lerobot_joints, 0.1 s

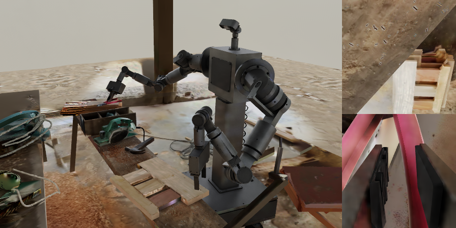R joints 120 -28 -61 -56 59 92 -55, 612 -778 192, 56 34 -75, 49 -87 -3, 17. L joints 50 59 -76 -109 -43 144 -1, 408 548 177, -5 3 -100, -68 -73 1, 96. Camera 939 1617 935, -32 -88 -34, -94 34 0
{"right_j1.pos": 119.6, "right_j2.pos": -28.0, "right_j3.pos": -60.7, "right_j4.pos": -55.9, "right_j5.pos": 58.9, "right_j6.pos": 92.3, "right_j7.pos": -55.3, "right_grip.pos": 17, "left_j1.pos": 50.3, "left_j2.pos": 59.4, "left_j3.pos": -76.3, "left_j4.pos": -109.4, "left_j5.pos": -43.3, "left_j6.pos": 144.0, "left_j7.pos": -0.6, "left_grip.pos": 100}

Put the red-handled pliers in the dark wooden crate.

{"right_j1.pos": 117.2, "right_j2.pos": -34.5, "right_j3.pos": -61.4, "right_j4.pos": -65.5, "right_j5.pos": 53.0, "right_j6.pos": 88.7, "right_j7.pos": -44.0, "right_grip.pos": 0, "left_j1.pos": 50.3, "left_j2.pos": 59.4, "left_j3.pos": -76.3, "left_j4.pos": -109.4, "left_j5.pos": -43.3, "left_j6.pos": 144.0, "left_j7.pos": -0.6, "left_grip.pos": 100}
